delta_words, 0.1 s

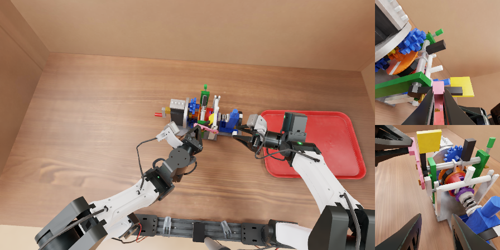R 189 702 276, -83 41 38, 42 0 91, 36. L 44 677 279, 42 20 89, 43 -90 -1, 11. Camera 868, 1 92 40, 100 -2 0

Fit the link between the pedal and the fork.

R right 0 open 1 L left 1 down 1 away 1 tipaway 0 close 11
